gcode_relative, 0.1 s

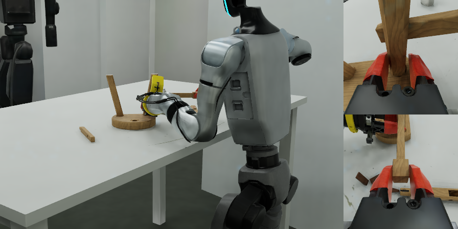R 226 -101 86, 63 65 -42, 69 -72 -8, 18. L 335 9 49, 73 -62 -29, -68 -70 -21, 24. Camera -548 1095 352, 57 -79 -23, -81 -59 1

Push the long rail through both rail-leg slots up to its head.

T1 G91 G1 X2.0 Y2.1 Z0.2 A0.0 B0.0 C0.0 S0.0
T2 G91 G1 X-0.1 Y0.0 Z-0.6 A0.0 B0.0 C0.0 S22.7
